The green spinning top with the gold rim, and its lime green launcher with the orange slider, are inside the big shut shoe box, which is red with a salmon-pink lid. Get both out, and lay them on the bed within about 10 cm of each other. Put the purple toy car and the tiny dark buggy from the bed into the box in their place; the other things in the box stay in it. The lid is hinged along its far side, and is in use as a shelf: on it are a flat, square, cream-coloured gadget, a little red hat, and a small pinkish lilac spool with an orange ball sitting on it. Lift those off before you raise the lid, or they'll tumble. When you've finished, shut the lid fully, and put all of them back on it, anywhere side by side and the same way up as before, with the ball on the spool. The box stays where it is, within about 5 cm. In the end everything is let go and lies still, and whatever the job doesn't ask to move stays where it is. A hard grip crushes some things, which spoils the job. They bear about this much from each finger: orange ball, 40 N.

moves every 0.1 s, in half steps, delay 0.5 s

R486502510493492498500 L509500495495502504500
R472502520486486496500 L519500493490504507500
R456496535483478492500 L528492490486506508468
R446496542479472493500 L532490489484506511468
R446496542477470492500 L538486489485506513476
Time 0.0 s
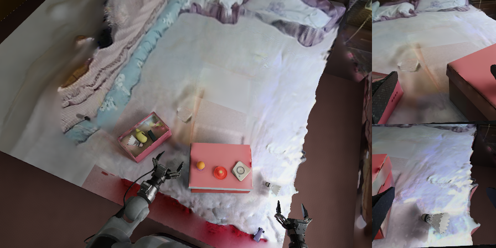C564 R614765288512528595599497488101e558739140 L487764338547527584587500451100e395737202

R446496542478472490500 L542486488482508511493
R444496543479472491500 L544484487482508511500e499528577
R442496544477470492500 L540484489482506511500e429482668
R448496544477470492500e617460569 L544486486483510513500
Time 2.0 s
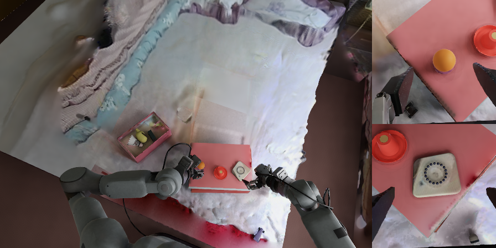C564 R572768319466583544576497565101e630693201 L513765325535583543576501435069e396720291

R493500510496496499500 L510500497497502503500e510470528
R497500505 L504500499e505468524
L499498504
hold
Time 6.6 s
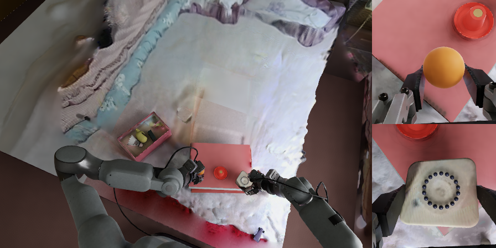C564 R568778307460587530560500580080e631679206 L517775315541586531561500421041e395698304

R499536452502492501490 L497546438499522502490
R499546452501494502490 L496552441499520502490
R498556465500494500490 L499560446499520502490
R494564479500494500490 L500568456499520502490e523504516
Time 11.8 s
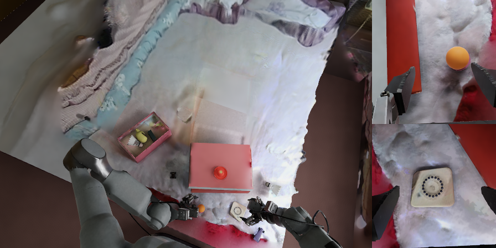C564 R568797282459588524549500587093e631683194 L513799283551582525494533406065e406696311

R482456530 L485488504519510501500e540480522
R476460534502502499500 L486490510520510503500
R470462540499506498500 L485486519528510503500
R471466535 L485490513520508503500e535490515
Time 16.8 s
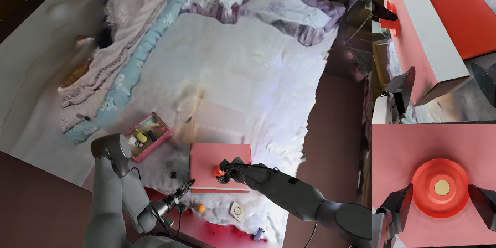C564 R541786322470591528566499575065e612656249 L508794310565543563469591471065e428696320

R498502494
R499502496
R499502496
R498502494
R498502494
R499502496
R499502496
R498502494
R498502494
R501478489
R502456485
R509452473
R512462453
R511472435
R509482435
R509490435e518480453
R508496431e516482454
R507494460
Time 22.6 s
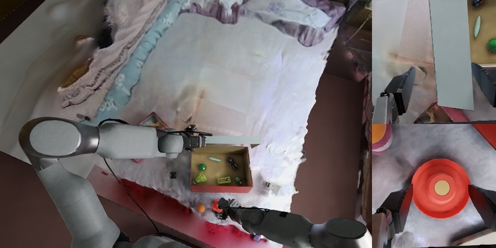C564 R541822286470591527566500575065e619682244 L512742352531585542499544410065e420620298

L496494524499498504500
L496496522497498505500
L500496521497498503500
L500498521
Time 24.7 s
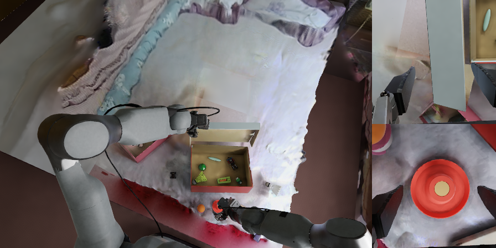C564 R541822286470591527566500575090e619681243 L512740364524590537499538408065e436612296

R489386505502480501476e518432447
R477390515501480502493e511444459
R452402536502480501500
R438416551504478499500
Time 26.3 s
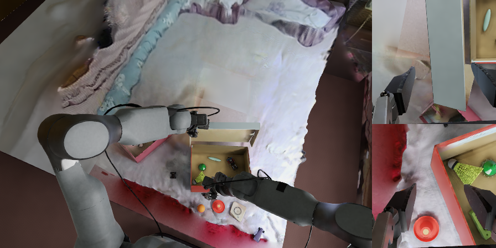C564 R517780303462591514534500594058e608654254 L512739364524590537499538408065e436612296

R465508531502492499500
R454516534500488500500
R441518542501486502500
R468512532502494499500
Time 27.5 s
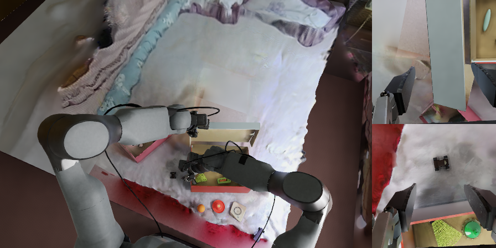C564 R491788322460591505511500599058e584666275 L512739364524590537499538408065e436612296

R488536508499494498500e488552503
R493532504e501554496
R489526499499498502500
R494520502
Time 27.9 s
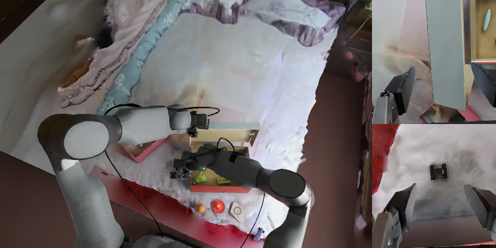C564 R486796324459591502504499600058e579676279 L512739364524590537499538408065e436612296

R496516501500496500500
R497518497e504538493
R498518499e507544490
R491516496497500503500
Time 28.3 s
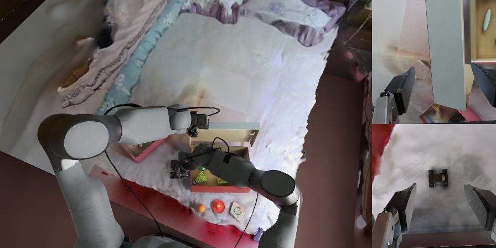C564 R484803325460591501500500600058e576684280 L512739364524590537499538408065e436612296

R496512499
R499506502
Re503512497
Re503512497
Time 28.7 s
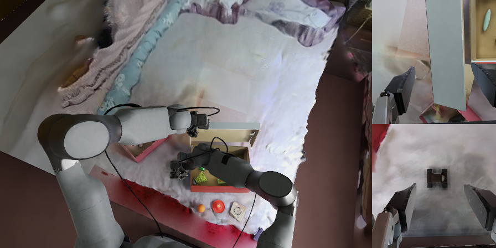C564 R483806325460592500498499600058e575689279 L512739364524590537499538408065e436612296

hold
hold
hold
hold
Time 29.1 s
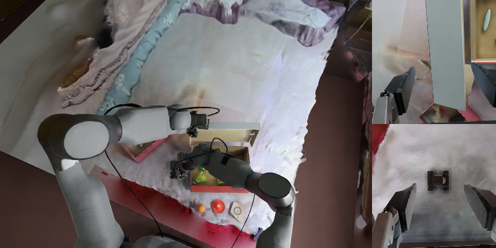C564 R482807326460591499497500600058e575692279 L512739364524590537499538408065e436612296

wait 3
R496524499
R491542498
R488546495
R491536498e491548490
R494530502e496546487
R489522497
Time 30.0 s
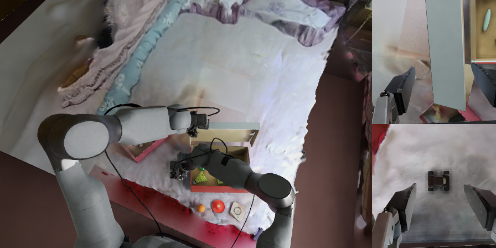C564 R483809326459591499498500600058e575695278 L512739364524590537499538408065e436612296

R494516500
R492512500
R494512500e497526490
R494514500e499532488
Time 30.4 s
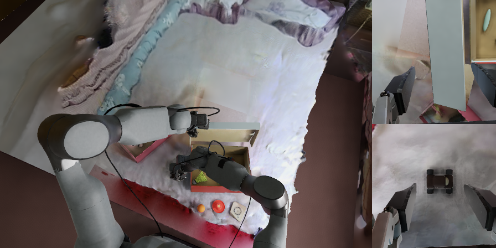C564 R481817325460591499497500600058e573701277 L512739364524590537499538408065e436612296

R491510498
R496508501
R496506501
R494502500502498499461
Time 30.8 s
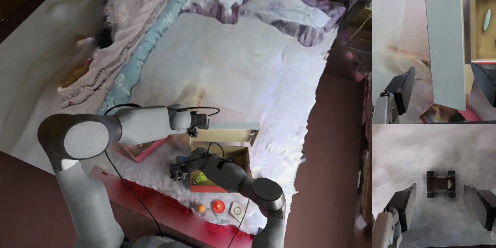C564 R481820325460592499497500600058e572705276 L512739364524590537499538408065e436612296

R495500497502498499461e501510496
R497502497500498500473e501510496
R496502495499500502485
R499502498500500500485
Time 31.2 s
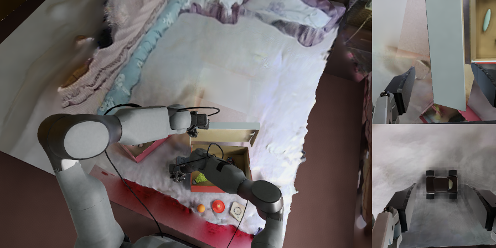C564 R480822325459591499498500600058e572709275 L512739364524590537499538408065e436612296

R499502496500500500485
R499502496
R499502496
hold
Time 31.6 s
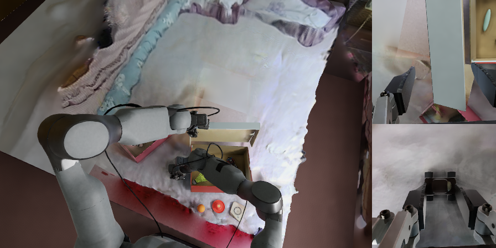C564 R480822326459591499497499600035e571710274 L512739364524590537499538408065e436612296

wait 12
R503478497500502500490
R506454498500504500490
R507414509501516502490
R505390511502526501490
R514382506502528501490e568472476
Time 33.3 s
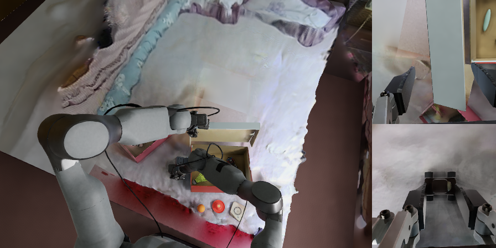C564 R479822326459591500497499600035e573709274 L512739364524590537499538408065e436612296

R518382503501528504490e563440486
R540394509503530503490
R569408516504528499490
R579444513504524499490
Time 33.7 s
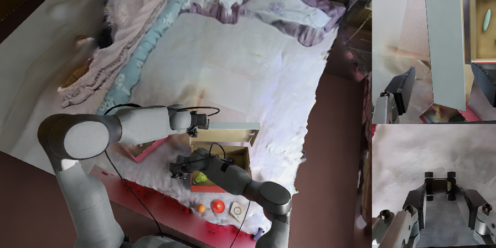C564 R483809326461592504510500599035e580703273 L512739364524590537499538408065e436612296

R573468515504520499490
R566480506500518500490e539458475
R538482510502510499490e516456491
R541492513502512499490
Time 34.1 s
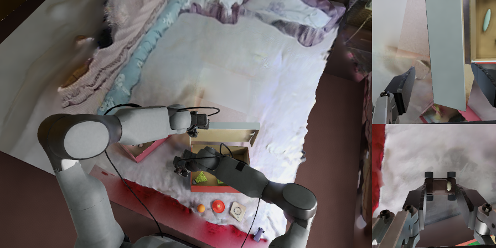C564 R491789327461591512533501594035e593691269 L512739364524590537499538408065e436612296

R555500511500516500490
R572506513500520500490
R540502509502512499490e512468490
R535506507501512502490e505464496
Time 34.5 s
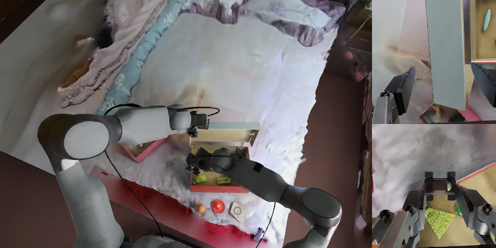C564 R505785329464591518545500589035e602682264 L512739364524590537499538408065e436612296

R554508514502516499490
R573518517501522498490
R541510511502514499490
R534518511501512502490e498478501
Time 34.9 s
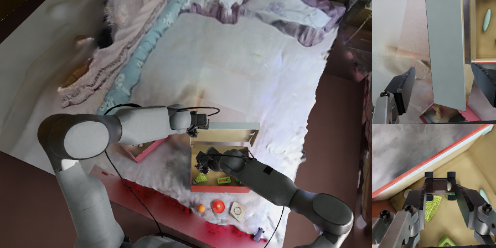C564 R516787330466591522555500584035e607680260 L512739364524590537499538408065e436612296

R546526514501518502490e499478502
R568536520501522498490
R537518514502512499490
R529530513502512499490e493500506
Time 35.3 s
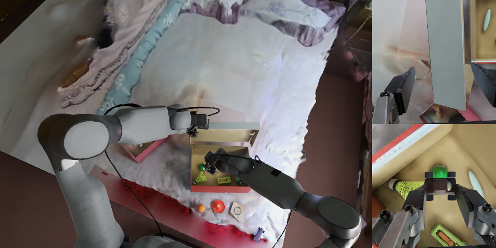C564 R527790332470592526564499577035e609677257 L512739364524590537499538408065e436612296

R528544519502518501490e491510511
R540558516499520498490
R524534512500514500490
R507530510502510499490
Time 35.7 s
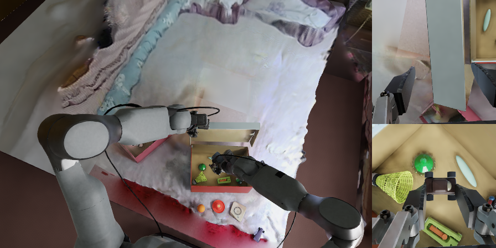C564 R536797334472591530573500568035e610677257 L512739364524590537499538408065e436612296

R502532514502512499490
R498536509501510502490
R499526513502508501490e487512512
R504520513502508499490e487506514
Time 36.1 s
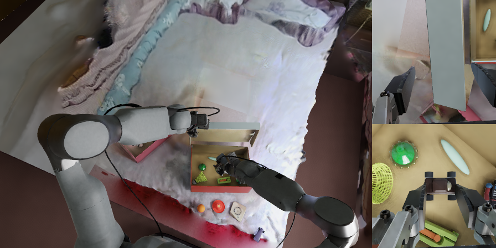C564 R541806335476592532580500560035e609681257 L512739364524590537499538408065e436612296

R501512510
R501508510
R499508511
R499508511
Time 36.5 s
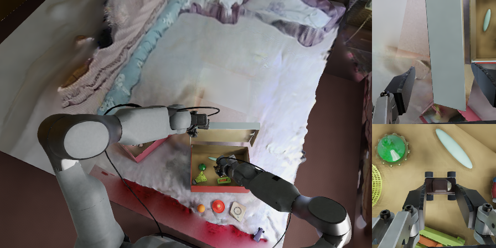C564 R542813336478591534584500554035e607685258 L512739364524590537499538408065e436612296

R496510509
R496510509
R498506509
R498500509
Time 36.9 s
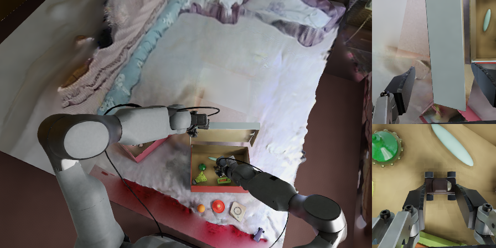C564 R542817337479592534585499553035e606687260 L512739364524590537499538408065e436612296

R498500507
R497500505
R497500505
R497500503
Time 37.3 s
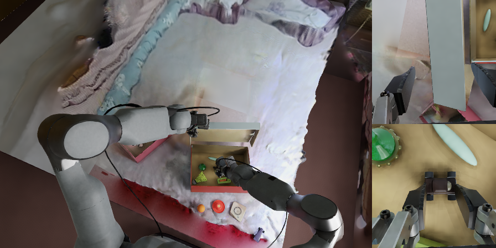C564 R542819337479591535585499553035e605688260 L512739364524590537499538408065e436612296

R497500503
R497500503
R497500503
R497498503
R497498503
R497500505
R497500505
R497500503
R497498503501500502523
R497498503501500502523
R499498502500500500518
R499498502500500500505
R501466498500506500500
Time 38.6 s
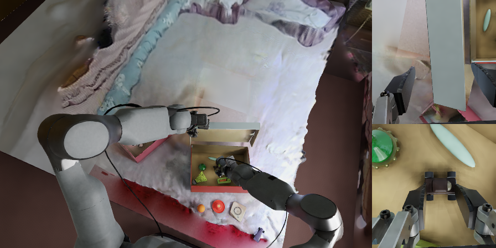C564 R542819338479591535585499553035e605688260 L512739364524590537499538408065e436612296

R504434491498510501500
R481406491496520499507
R460396491495530497507
R427426492496526499505
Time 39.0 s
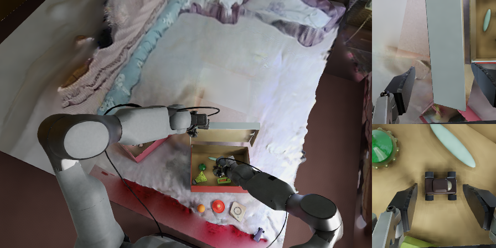C564 R542819338479591535585499553056e605687260 L512739364524590537499538408065e436612296

R428462495496520501500
R434482496496514501500e462494536
R452486499498512499500e466490533
R474488503499506498500
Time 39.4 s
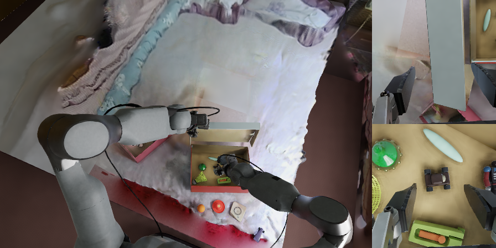C564 R541804335487593534593499538061e607683259 L512739364524590537499538408065e436612296

R480500504500506500500
R485508506500510500500
R481512505498508501500
R487508506500506500500
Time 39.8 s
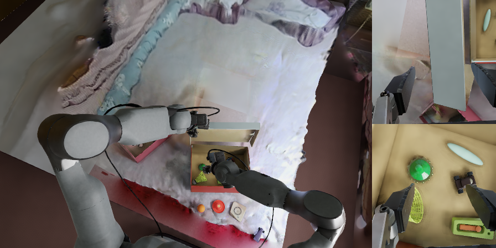C564 R528799334492594532597500526062e602682264 L512739364524590537499538408065e436612296

R490506507500506500500
R489506505500506500500
R490506507500506500500
R489506505498506499500
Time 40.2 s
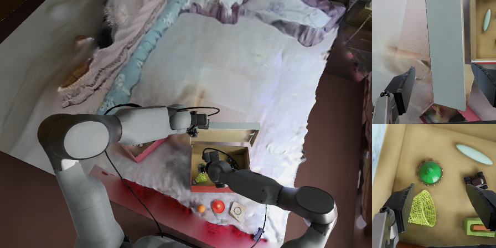C564 R524801334493595531598500521062e598683267 L512739364524590537499538408065e436612296

R493502506
R498498507e501512498
R504498505e507510494
R503498503
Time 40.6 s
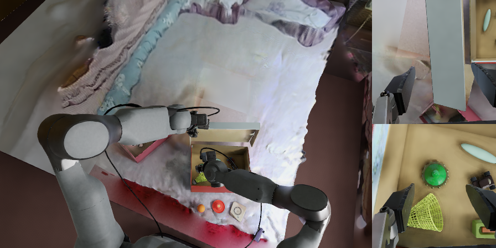C564 R522803334495595531598500517062e596685269 L512739364524590537499538408065e436612296

R505496505
R505496505
R504496505
R501498504
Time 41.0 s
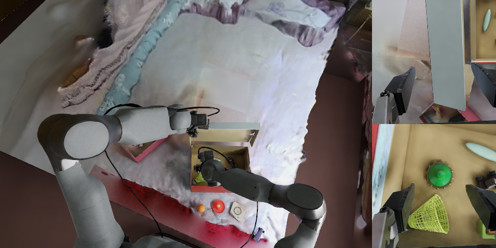C564 R521804334496595530599500516062e594687269 L512739364524590537499538408065e436612296

hold
hold
hold
R500526508
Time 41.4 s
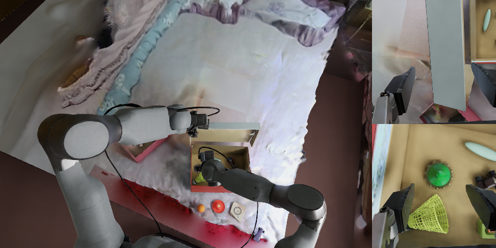C564 R521803335496595530599499516062e594688269 L512739364524590537499538408065e436612296

R501546512
R500550506
R499542504e495542495
R497536505e496540493
R495532497
R496524501
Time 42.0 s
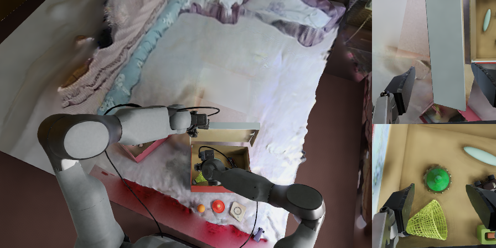C564 R521807337496595531599499516062e593690269 L512739364524590537499538408065e436612296

R494520502501500502500
R498512499
R497512497
R498514499
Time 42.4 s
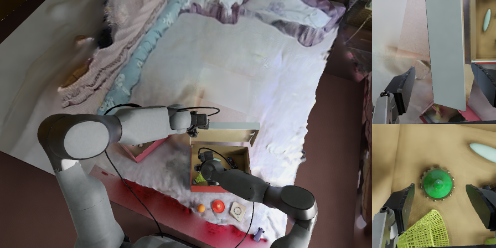C564 R522814338496595531599499515062e592696269 L512739364524590537499538408065e436612296

R498518499e498524494
R496514499e498524492
R495512497
R499508498500500500469
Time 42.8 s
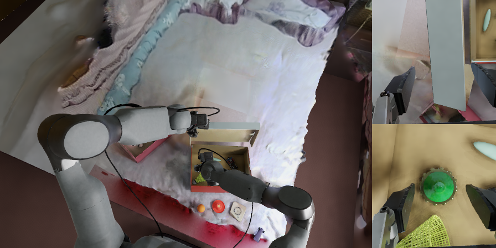C564 R522817339496595531599500515062e591699269 L512739364524590537499538408065e436612296

R499504498500500500469
R497502497500500500479
R497502497500500500484
R495502497500500500484
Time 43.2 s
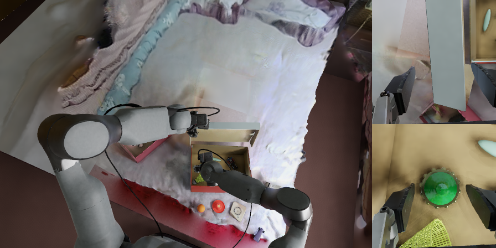C564 R521819339496595531599500515062e591701268 L512739364524590537499538408065e436612296

R495502497498500501484
R497502497
R497502497
R497502497
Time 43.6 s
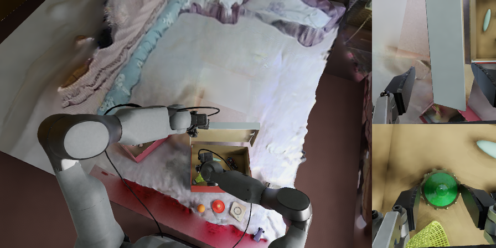C564 R522819339496595531599499515048e590701268 L512739364524590537499538408065e436612296

R497502497
R497502497
R497502497
R497502497
R497502497
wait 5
R501476498
R504452499
R513414511504494501490
R521390517504490501490
R529380508504480499490
R532380503504472499490
